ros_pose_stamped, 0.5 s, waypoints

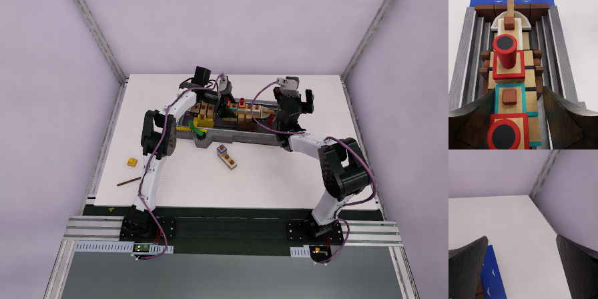R 469 -264 214, 88 -47 3, -44 -82 36, 85. L 472 -16 113, -13 -96 -26, -99 13 1, 54. Camera -168 6 935, 48 2 -88, 2 -100 -2
right_pose: {position: {x: 0.4693, y: -0.2639, z: 0.2139}, orientation: {x: 0.695, y: -0.040, z: 0.654, w: 0.297}}
right_gripper: {position: 0.0853}
left_pose: {position: {x: 0.4722, y: -0.0162, z: 0.1132}, orientation: {x: 0.525, y: -0.597, z: 0.398, w: 0.459}}
left_gripper: {position: 0.0536}

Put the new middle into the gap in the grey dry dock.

right_pose: {position: {x: 0.4691, y: -0.2638, z: 0.2138}, orientation: {x: 0.695, y: -0.040, z: 0.653, w: 0.297}}
right_gripper: {position: 0.0859}
left_pose: {position: {x: 0.4847, y: 0.0236, z: 0.1225}, orientation: {x: 0.530, y: -0.596, z: 0.406, w: 0.445}}
left_gripper: {position: 0.0537}
